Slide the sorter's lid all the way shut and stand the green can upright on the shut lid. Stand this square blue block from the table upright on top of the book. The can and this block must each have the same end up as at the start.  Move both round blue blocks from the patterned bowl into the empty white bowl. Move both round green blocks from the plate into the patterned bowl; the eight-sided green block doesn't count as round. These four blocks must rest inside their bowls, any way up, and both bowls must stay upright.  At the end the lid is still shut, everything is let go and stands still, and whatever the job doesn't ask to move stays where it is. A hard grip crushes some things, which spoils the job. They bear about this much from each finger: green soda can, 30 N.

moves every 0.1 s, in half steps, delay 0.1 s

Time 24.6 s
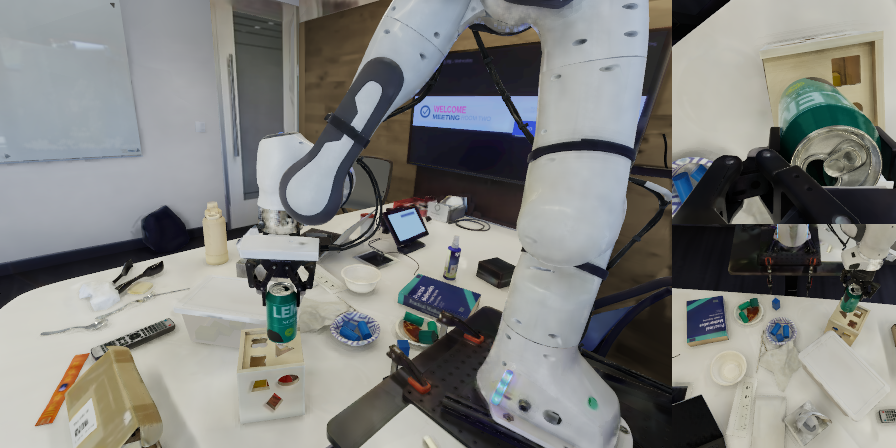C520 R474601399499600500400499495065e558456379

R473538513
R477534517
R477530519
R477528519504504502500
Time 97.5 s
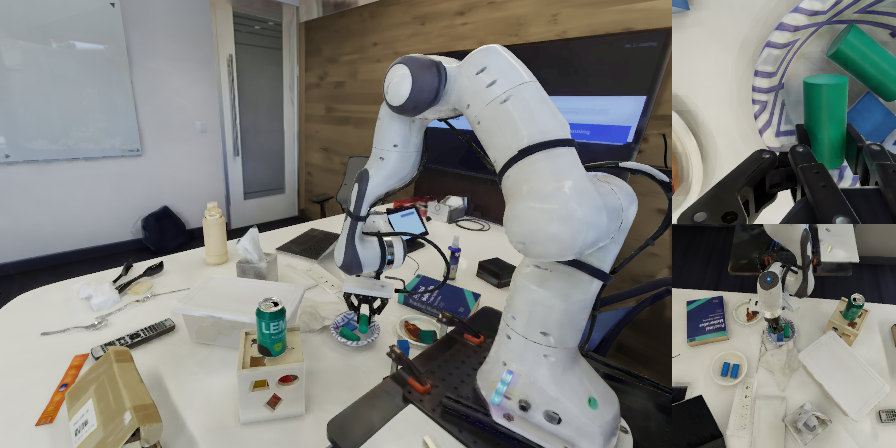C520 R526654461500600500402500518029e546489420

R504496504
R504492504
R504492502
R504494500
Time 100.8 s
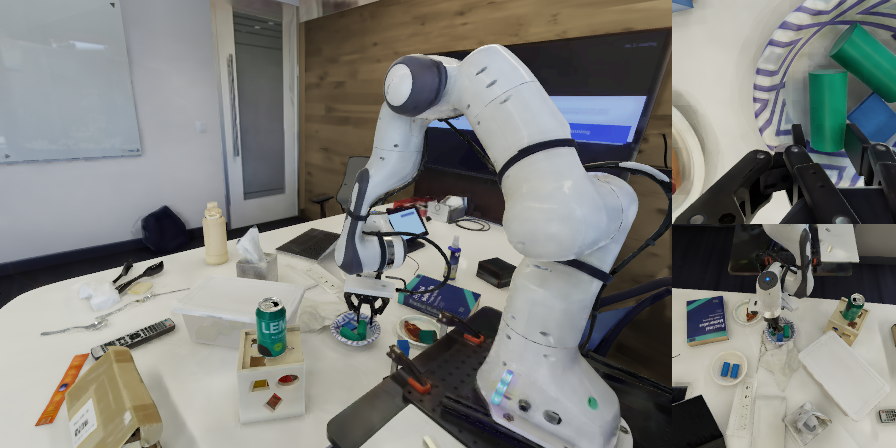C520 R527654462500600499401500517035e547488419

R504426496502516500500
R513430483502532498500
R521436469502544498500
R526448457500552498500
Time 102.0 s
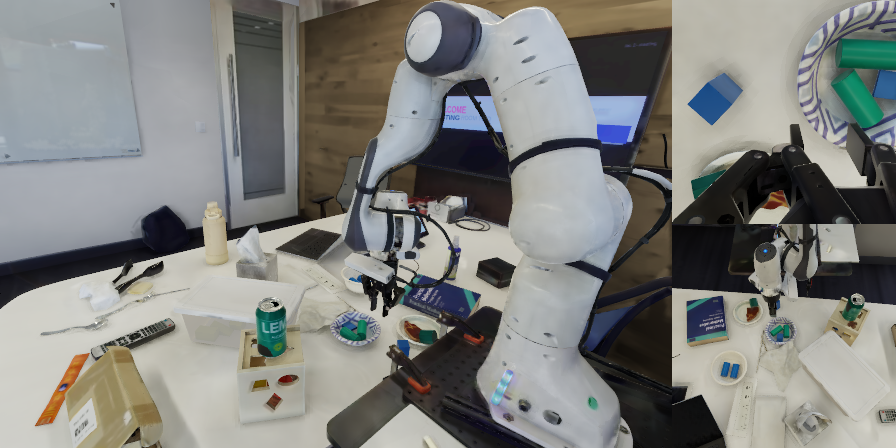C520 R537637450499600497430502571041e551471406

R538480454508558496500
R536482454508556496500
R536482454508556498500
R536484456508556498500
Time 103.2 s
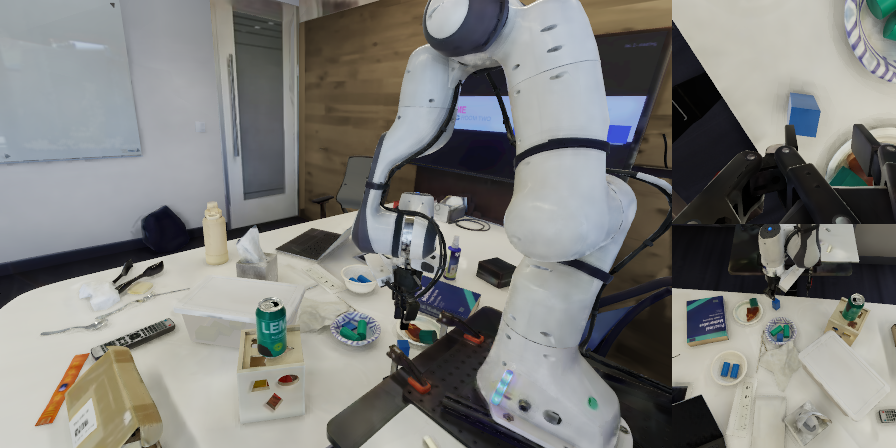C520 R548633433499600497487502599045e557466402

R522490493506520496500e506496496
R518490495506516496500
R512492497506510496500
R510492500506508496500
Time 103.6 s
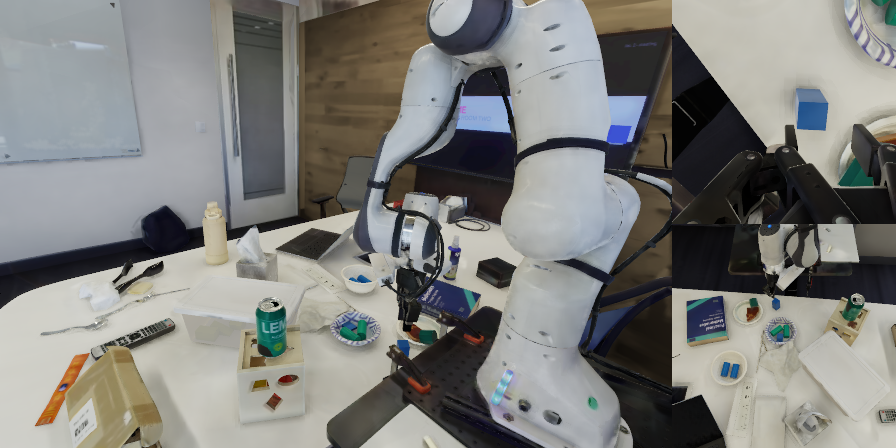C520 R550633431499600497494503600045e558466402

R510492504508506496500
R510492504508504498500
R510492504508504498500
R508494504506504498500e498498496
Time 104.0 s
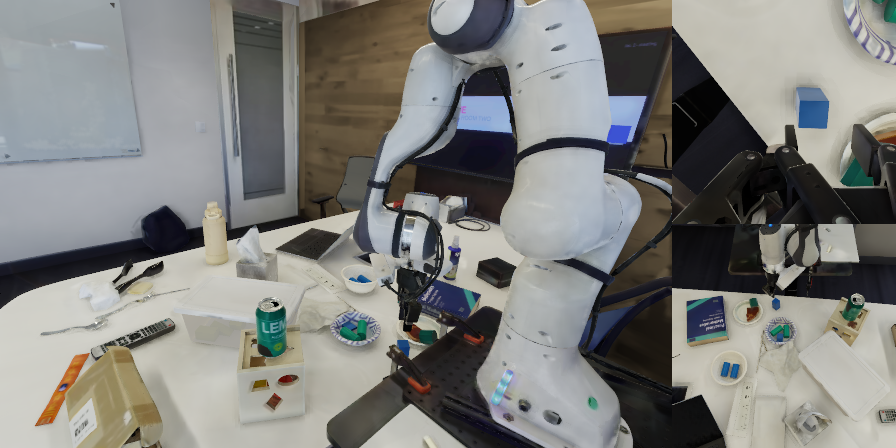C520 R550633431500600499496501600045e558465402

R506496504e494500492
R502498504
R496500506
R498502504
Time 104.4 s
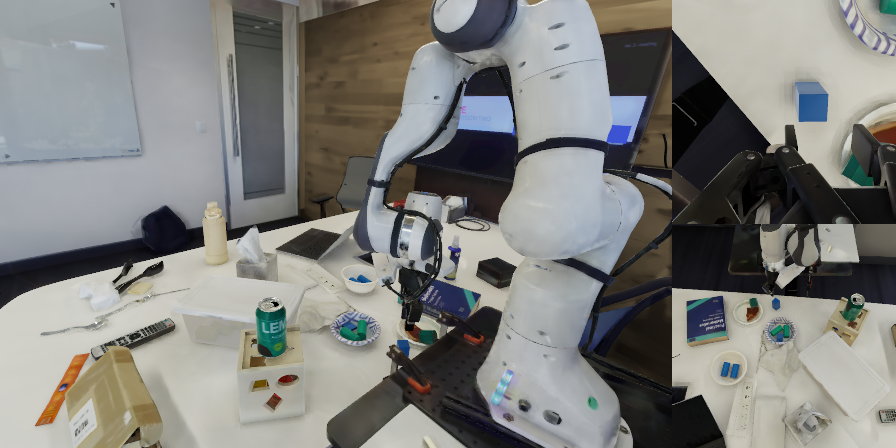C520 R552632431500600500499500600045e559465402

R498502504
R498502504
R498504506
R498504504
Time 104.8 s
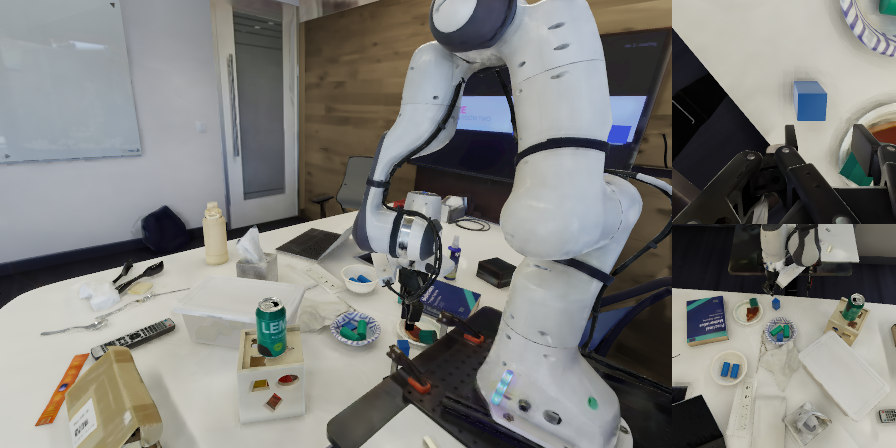C520 R552632431501600501497499600045e558465402

R498504502
R500504500
R500504498
R500506496
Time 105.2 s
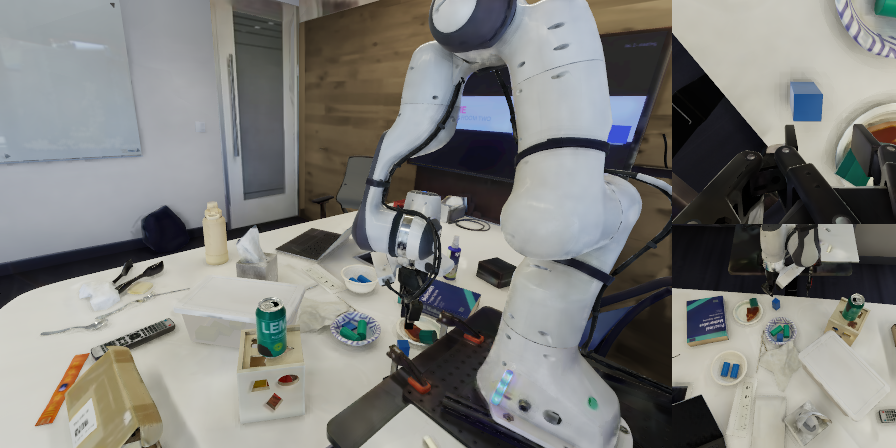C520 R552631432501600501497499600045e558465402

R498506496
R498504496
R498504496
R498502498
hold
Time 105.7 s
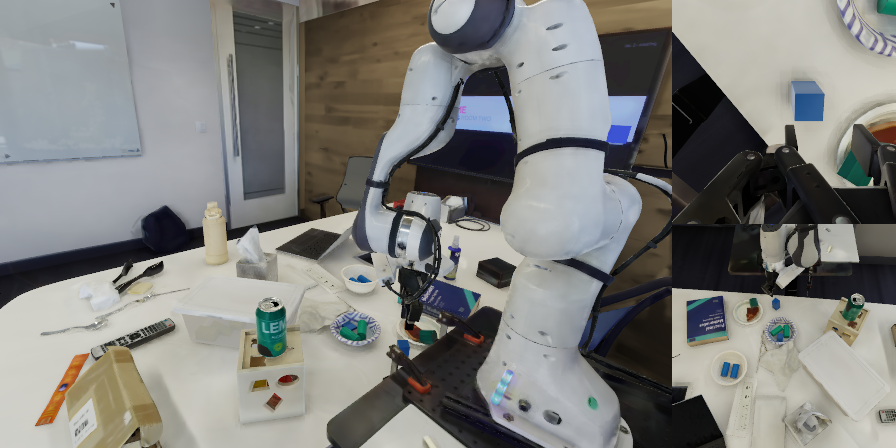C520 R552632432501600501497499600045e558466402

hold
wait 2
R498520498
R498542496
R502568500e560584637
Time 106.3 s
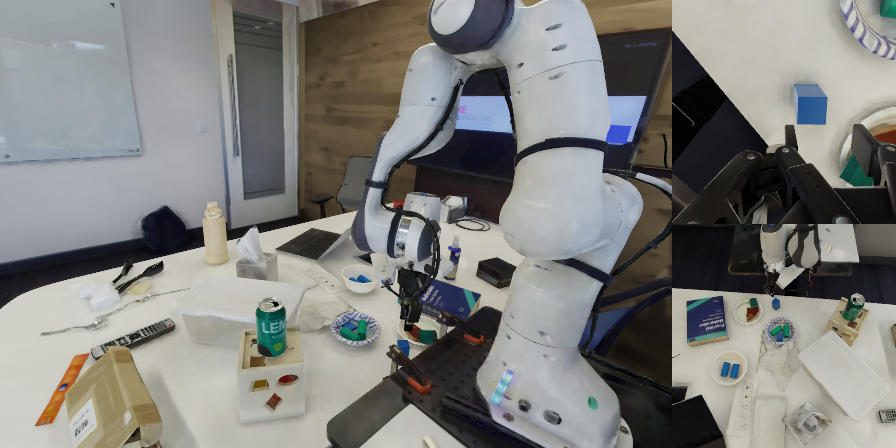C520 R551633431500600500497500600045e559467405

R508586506498502498500e565606651
R508582506
R500576506
R494564508
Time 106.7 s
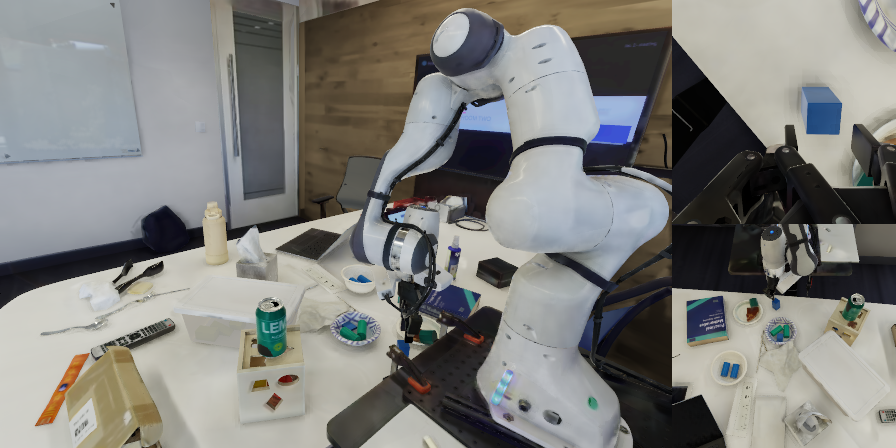C520 R552642430501600498498502600045e565477420

R490552508
R490542508e506552540
R492532510e501540528
R494520510506502500500
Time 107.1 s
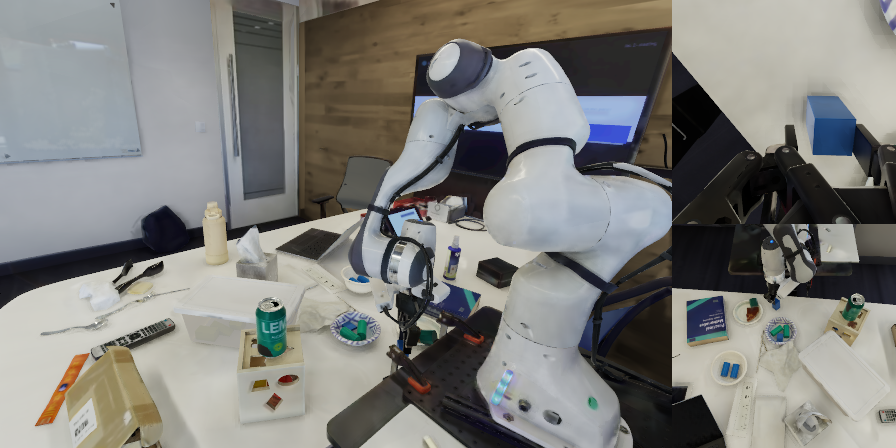C520 R551650430500600497496503600045e568487429

R501516512506504500500
R501516512506504500500
R501518512506504500500e492520510
R503520512506504500500e492522510
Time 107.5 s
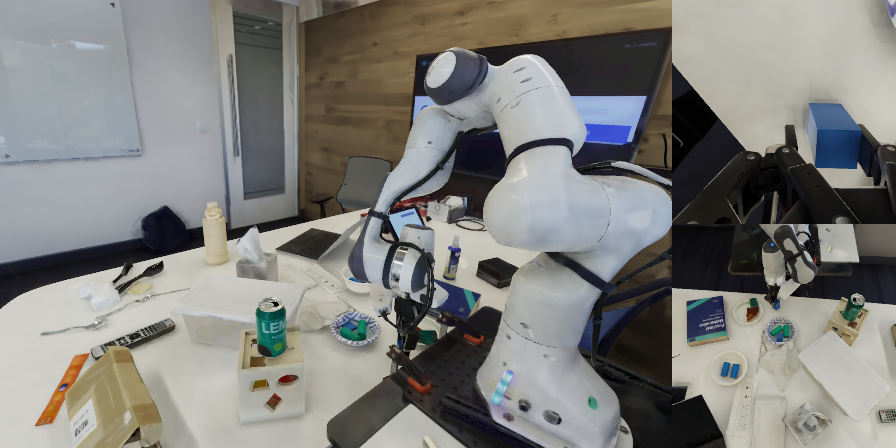C520 R551652430500600497496503600045e568489431

R503516512506502498500
R502510508506502498500
R496504508506502498500
R494500508506502498500
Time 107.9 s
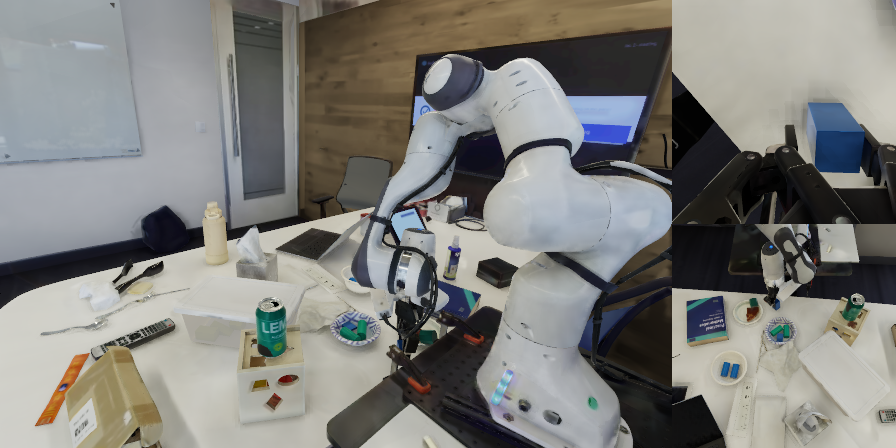C520 R552655430500600497497503600045e568491432

R496500510506502498500
R496498508506502498500
R498498506
hold
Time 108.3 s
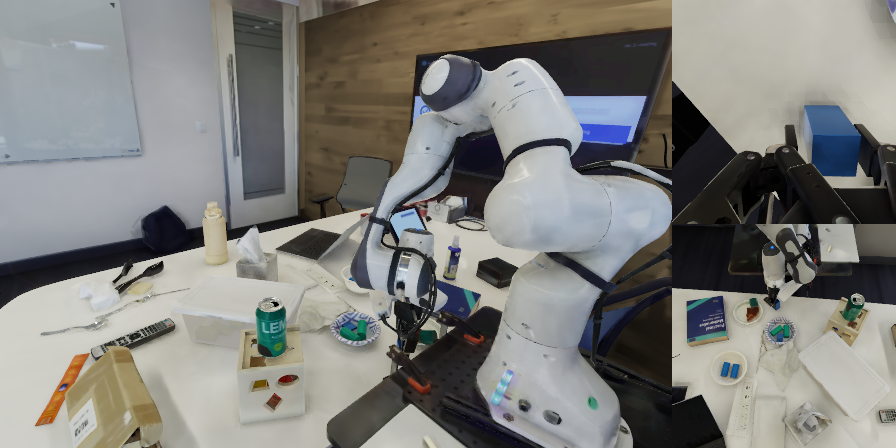C520 R551655431501600498497502600045e567491432

hold
R504500498
R504500498
R504498496
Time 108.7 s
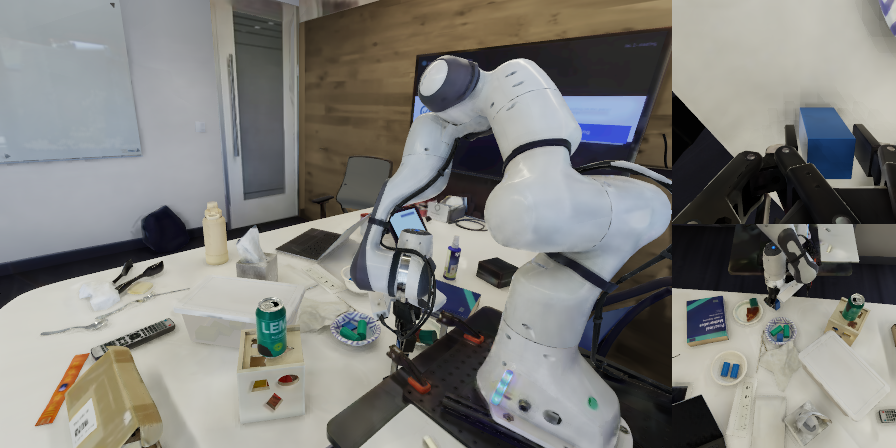C520 R551655431501600500498500600045e566492432

R502498496
R502498496
R500498498
hold
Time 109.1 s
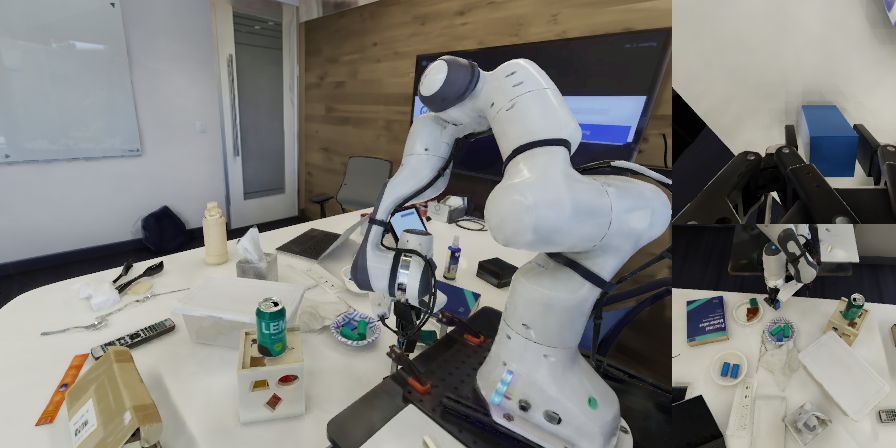C520 R551655431501600500498500600045e566492432

hold
hold
R498498500500500502460
R498498500500500502460
R500498500500500502460
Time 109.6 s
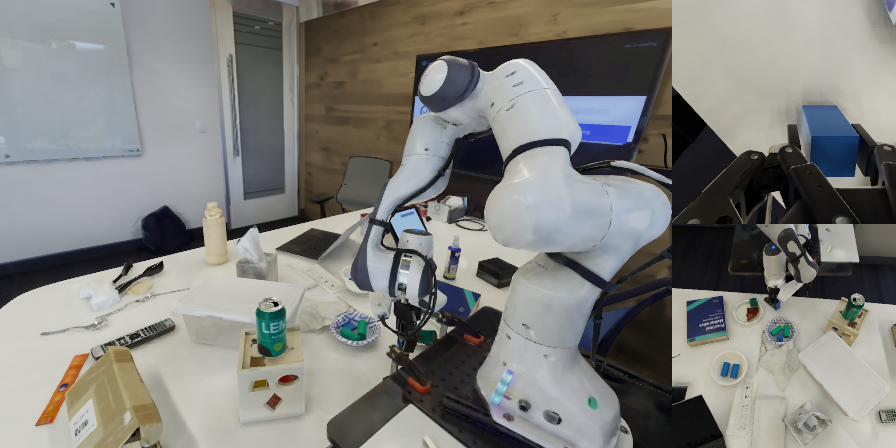C520 R551655431501600500498500600036e566492432

R500498500500500502469
R500498500500500502471
R498498500500500500471
R498498500500500500471
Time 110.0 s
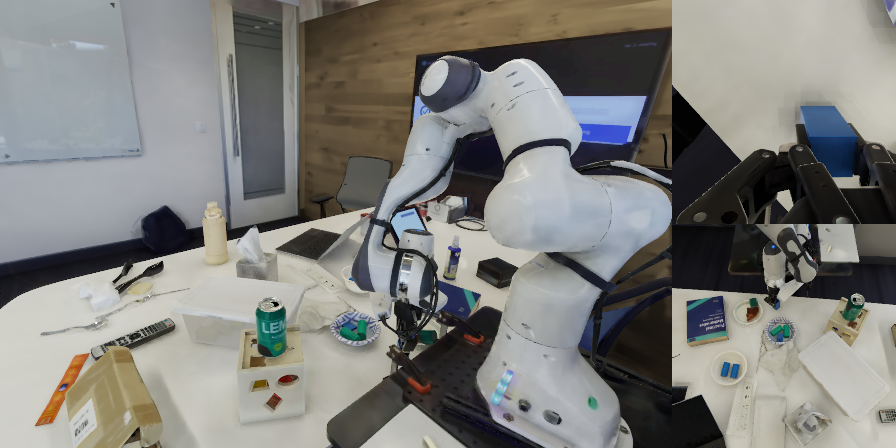C520 R552655431501600500498500600029e566492432

hold
hold
hold
hold
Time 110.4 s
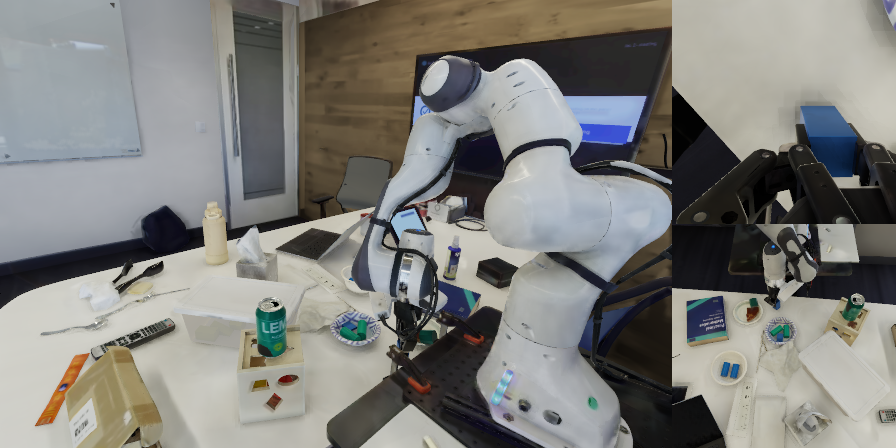C520 R551655431501600500498500600029e566490431

R502478500
R502458500
R503440520
R502426538
R503428560
R503434578
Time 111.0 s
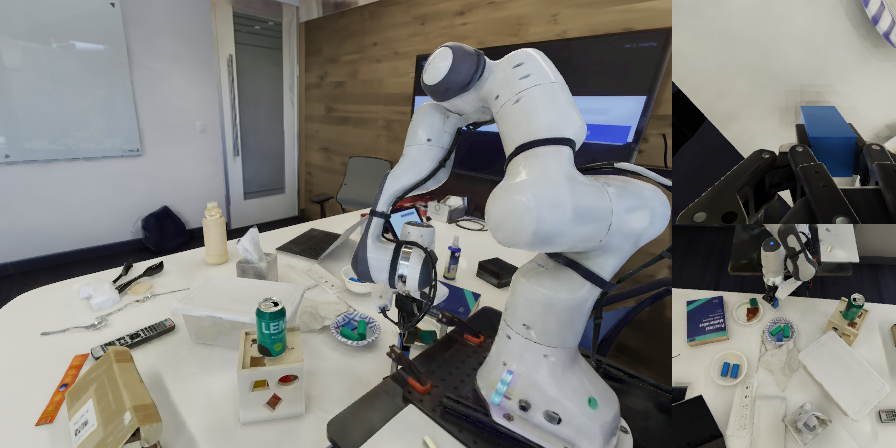C520 R553648435502600500499500600029e564484425

R502444588
R502454594
R506464594
R512472594
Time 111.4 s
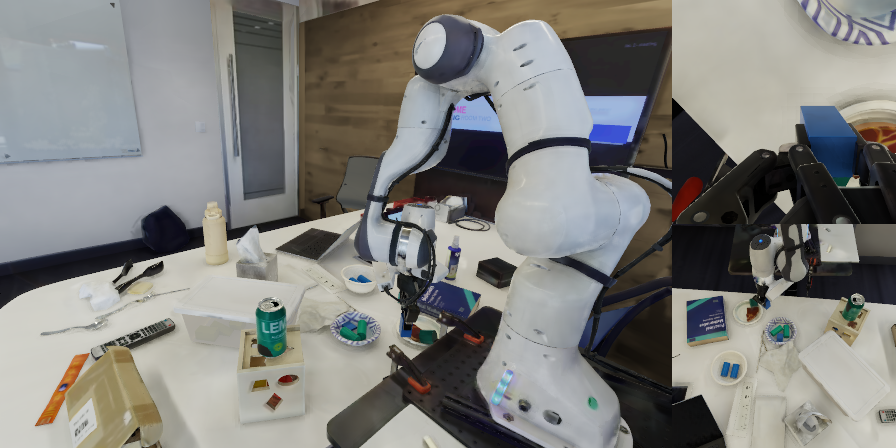C520 R555642446502600501499499600029e557475415

R520478593
R524482593
R528484593
R530484591
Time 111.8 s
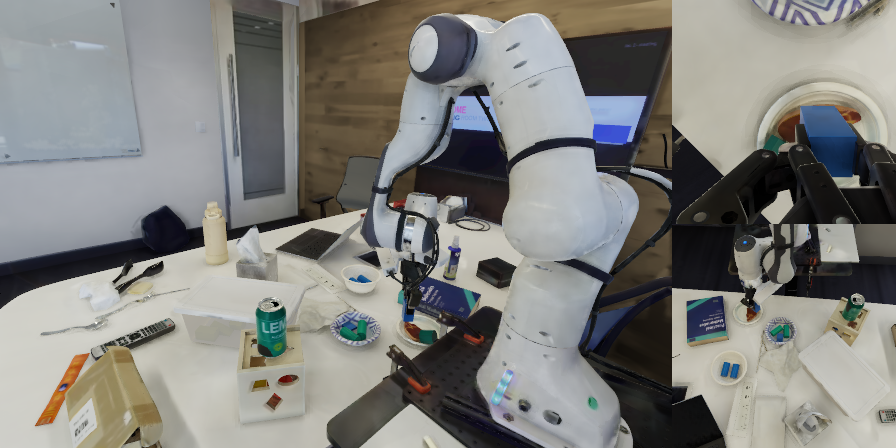C520 R559638459502600501497499600029e556474412

R534488591
R538490588
R544496588
R548500588
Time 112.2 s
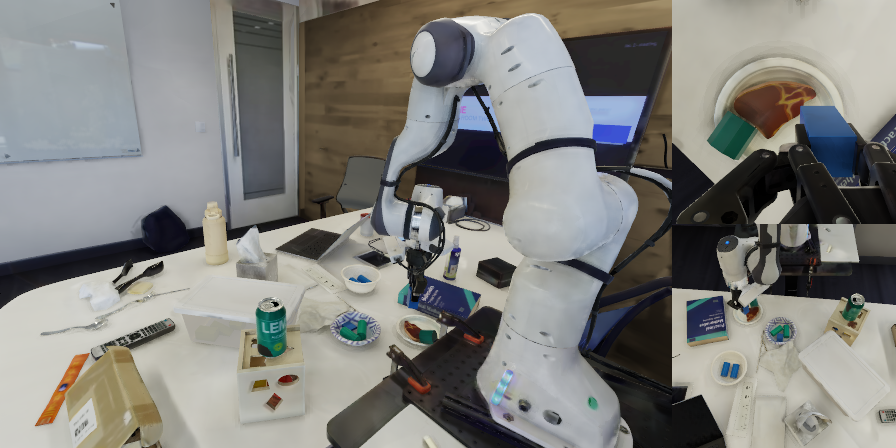C520 R565635471501600502498498600029e558474414

R556504588
R562504585
R566506583
R568508583
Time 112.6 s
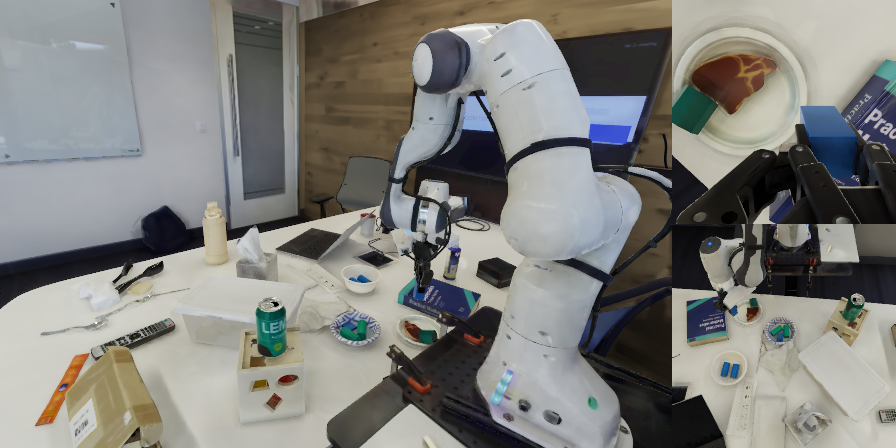C520 R573634482501600502499498600029e560476417

R572510579496496500490
R573512577496494500490
R555512558494494500490
R550518550494494500490
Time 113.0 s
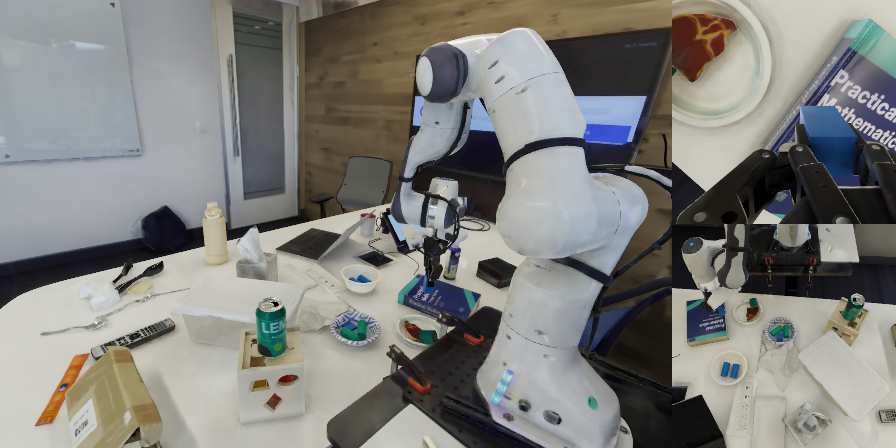C520 R584634492501600502501498600029e564480422

R546520546496494500490
R544522544496492500490
R536518534496492500490
R525524529496492502490
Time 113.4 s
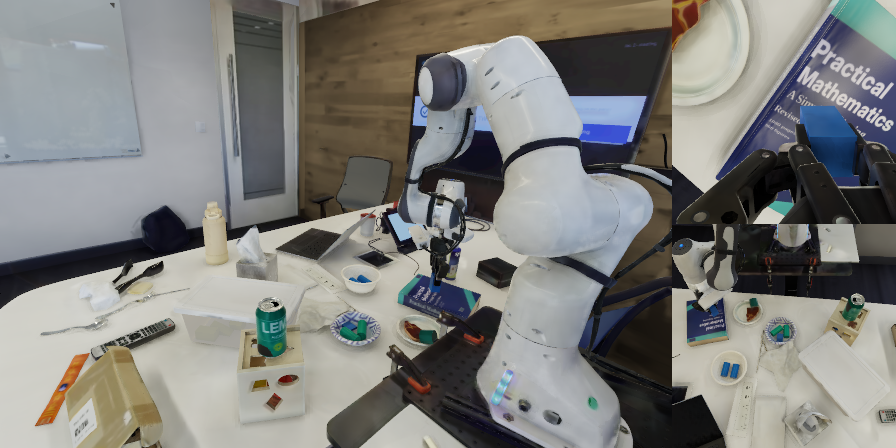C520 R590636496502600502501498600029e566482425

R517526523496494502490
R511528520496494502490
R509528520496494502490
R507526520496494502490
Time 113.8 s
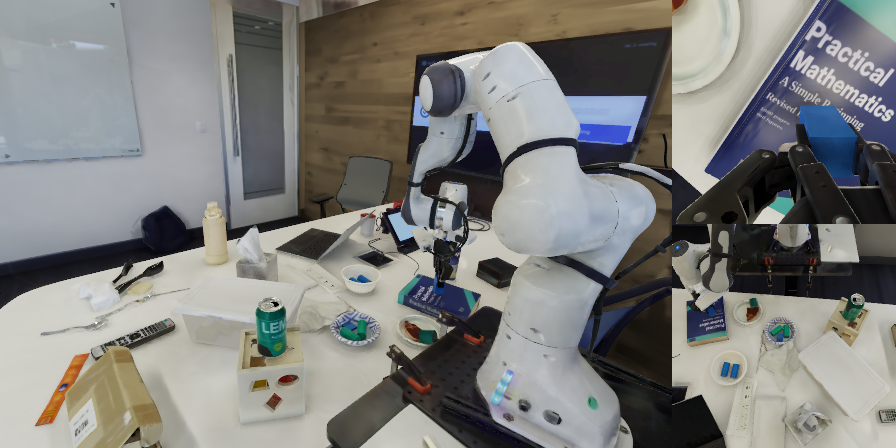C520 R593639498502600501500499600029e567485428

R505526518496494502490
R503526516498494504490
R501526516498494504490
R499520516498494504490
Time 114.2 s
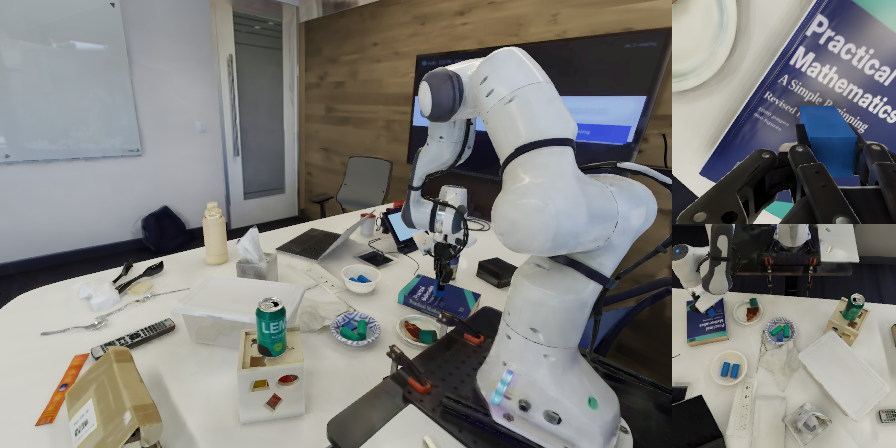C520 R594642498502600500500500600029e568487430

R501514518
R499510518
R499506516
R499506516
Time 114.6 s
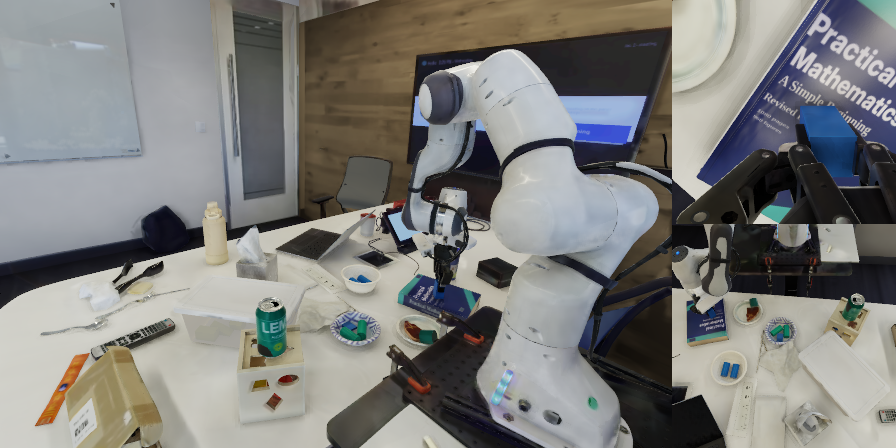C520 R594643498502600500499500600029e568489430

R499506514
R499506512
R498506508
R498504504
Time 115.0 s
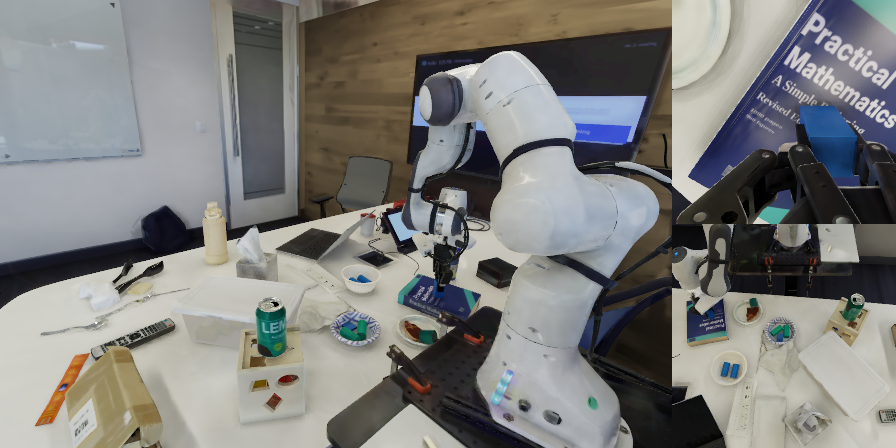C520 R594644500501600500497500600029e569489431

hold
hold
hold
hold
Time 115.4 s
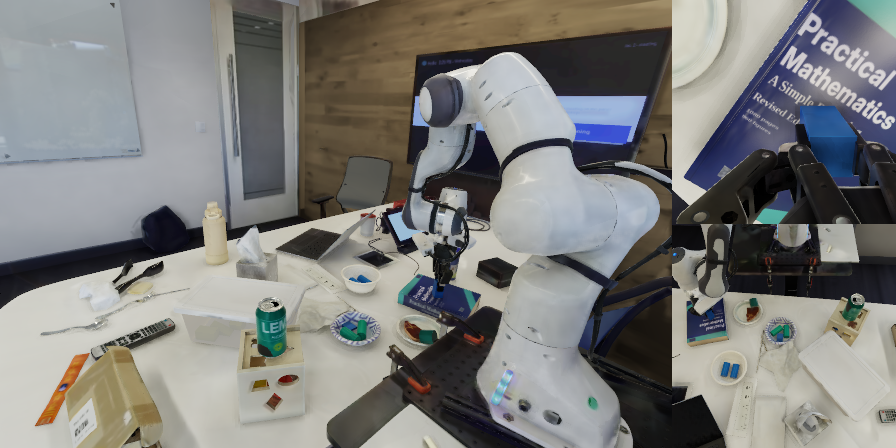C520 R594644500501600500497500600029e569490431

hold
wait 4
R498500496500500500514
R498500496500500500513
R498500496500500500513
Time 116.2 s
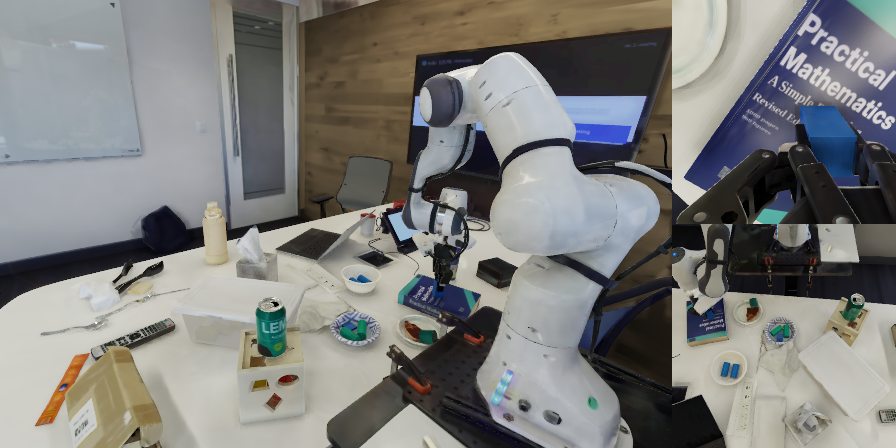C520 R594644500500600500497500600033e569490431

R500498498500500498506
R504496502
R504494504
R504492504
